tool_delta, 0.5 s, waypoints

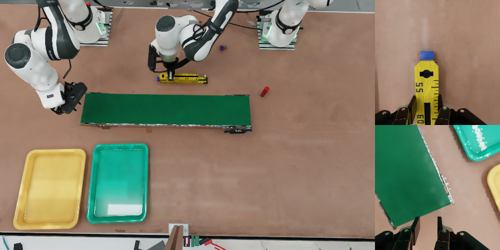R -462 875 376, 0 100 -1, -44 0 -90, 30. L -67 991 590, 0 100 -1, 0 1 100, 34. Camera 1036, 1 95 32, 100 -1 0

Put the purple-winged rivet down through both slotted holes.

R500500500 L500500499500500500513
